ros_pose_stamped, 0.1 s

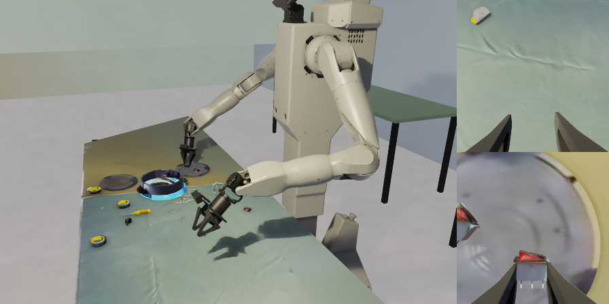R 493 -504 28, 17 37 -92, 90 -43 -1, 27. L 599 459 165, 71 13 -69, 17 -99 -1, 41. Base. Camera 796 1673 898, -23 -91 -34, -97 24 0
right_pose: {position: {x: 0.4928, y: -0.5036, z: 0.0284}, orientation: {x: -0.828, y: -0.521, z: -0.173, w: 0.112}}
right_gripper: {position: 0.0270}
left_pose: {position: {x: 0.5989, y: 0.4591, z: 0.1651}, orientation: {x: -0.916, y: -0.077, z: -0.391, w: 0.037}}
left_gripper: {position: 0.0407}
base: {forward: 0.0000, left: 0.0000, turn_left: 0.000}

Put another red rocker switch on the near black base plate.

right_pose: {position: {x: 0.4927, y: -0.5000, z: 0.0253}, orientation: {x: -0.827, y: -0.522, z: -0.174, w: 0.115}}
right_gripper: {position: 0.0157}
left_pose: {position: {x: 0.5989, y: 0.4593, z: 0.1652}, orientation: {x: -0.916, y: -0.077, z: -0.391, w: 0.037}}
left_gripper: {position: 0.0417}
